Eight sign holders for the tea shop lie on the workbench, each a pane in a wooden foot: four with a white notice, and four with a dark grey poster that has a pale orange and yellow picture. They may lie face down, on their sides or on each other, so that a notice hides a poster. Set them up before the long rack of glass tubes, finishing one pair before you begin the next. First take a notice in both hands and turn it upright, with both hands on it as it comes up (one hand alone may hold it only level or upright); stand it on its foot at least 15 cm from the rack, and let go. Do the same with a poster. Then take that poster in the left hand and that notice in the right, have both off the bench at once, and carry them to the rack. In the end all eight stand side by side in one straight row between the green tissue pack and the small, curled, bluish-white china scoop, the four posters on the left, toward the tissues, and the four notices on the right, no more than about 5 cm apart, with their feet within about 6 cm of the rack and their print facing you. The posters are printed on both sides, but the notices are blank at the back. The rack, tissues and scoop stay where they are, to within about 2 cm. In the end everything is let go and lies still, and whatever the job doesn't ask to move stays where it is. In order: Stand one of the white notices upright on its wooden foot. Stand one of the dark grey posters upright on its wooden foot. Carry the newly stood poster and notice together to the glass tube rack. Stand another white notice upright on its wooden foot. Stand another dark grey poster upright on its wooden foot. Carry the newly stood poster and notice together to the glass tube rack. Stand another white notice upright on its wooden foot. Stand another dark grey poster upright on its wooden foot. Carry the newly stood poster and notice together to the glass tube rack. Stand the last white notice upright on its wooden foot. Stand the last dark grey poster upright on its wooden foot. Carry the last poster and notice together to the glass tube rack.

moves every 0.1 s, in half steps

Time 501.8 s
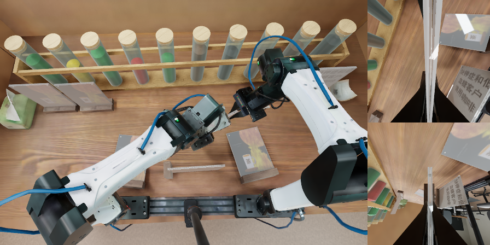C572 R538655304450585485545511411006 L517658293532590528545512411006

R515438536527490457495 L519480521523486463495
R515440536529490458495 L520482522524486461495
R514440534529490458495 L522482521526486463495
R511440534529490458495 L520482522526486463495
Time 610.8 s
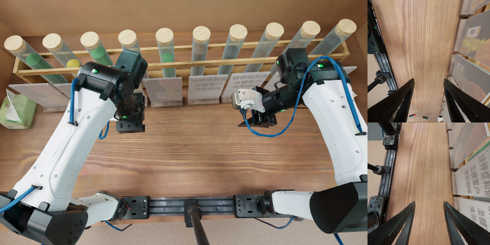C572 R543645299443582495494502600053 L467644295501600502495499600054

R511500473 L495496472496498498500
R512500475501498497500 L495496472
R508498480 L497496478
R506496484 L498496482
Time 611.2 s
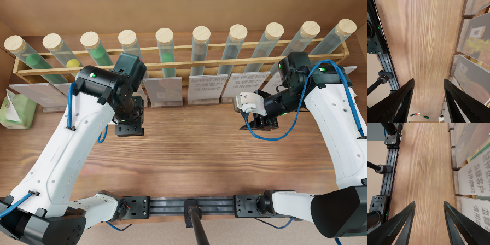C572 R543646297443582495494503600053 L467644293502600501495500600054

R504496488 L498496487
R504494488 L498496487
R504496488 L497496488
R504496488 L497496488
R504496492 L499496491
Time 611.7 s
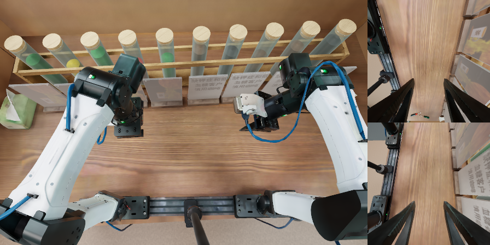C572 R543645295443582495494502600053 L467644291502600500495500600054

R504498495 L499498496
R503502498
R504502499
R504502499
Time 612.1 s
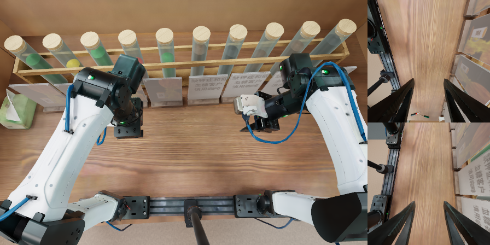C572 R544645295444583495493502600053 L466644291502600500495500600054

hold
hold
hold
hold
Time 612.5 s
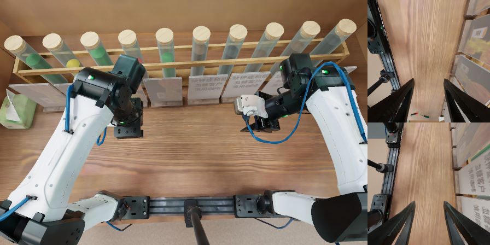C572 R544645295444583495493502600053 L466644291502600500494500600054

hold
hold
hold
hold
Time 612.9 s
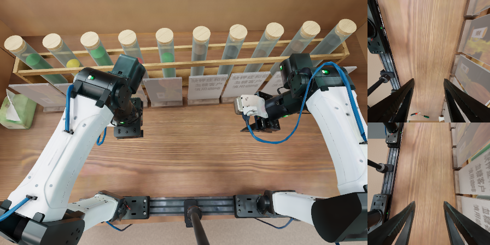C572 R544645295445583495493502600053 L466644291502600500494500600054

hold
hold
hold
hold
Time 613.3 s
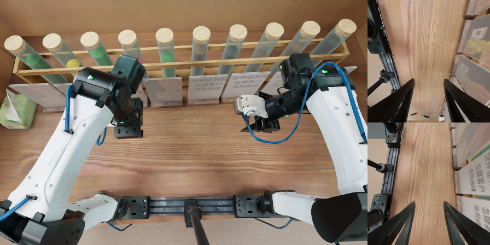C572 R544645295445583495493502600053 L466644291502600500494500600054

hold
hold
hold
hold
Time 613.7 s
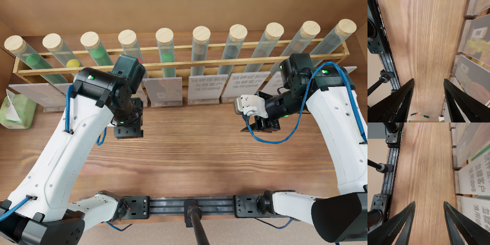C572 R544645295445583495493502600053 L466644291502600500494500600054

done
